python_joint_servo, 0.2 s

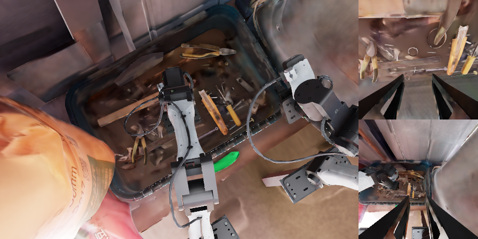R joints 21 69 105 -84 15 16, 248 -150 1171, 70 0 -71, 0 -100 0, 34. L joints -22 121 88 -63 1 -12, 340 63 809, -11 2 -99, -15 -99 -1, 55. Camera 164 174 2222, 13 -8 -99, -52 -85 0
right.servo_j([0.366, 1.212, 1.839, -1.460, 0.258, 0.271])
right.gripper.move(0.034)
left.servo_j([-0.376, 2.106, 1.529, -1.104, 0.017, -0.218])
left.gripper.move(0.055)

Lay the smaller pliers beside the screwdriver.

right.gripper.move(0.035)
left.servo_j([-0.194, 2.152, 1.643, -1.245, -0.043, 0.215])
left.gripper.move(0.061)
